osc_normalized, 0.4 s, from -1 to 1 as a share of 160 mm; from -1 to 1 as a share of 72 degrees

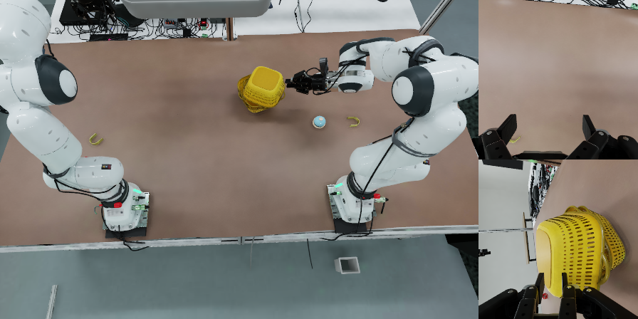R 472 -254 210, 28 88 -37, -13 -35 -93, 26. L 630 534 432, 4 -2 -100, 8 -100 2, 88. Camera -303 -4 1197, 37 -1 -93, -3 -100 -1

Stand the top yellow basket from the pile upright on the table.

[-0.055, -0.148, -0.333, 0.173, -0.067, -0.003, 0.39, 0.000, 0.000, 0.000, 0.000, 0.000, 0.000, -1.00]
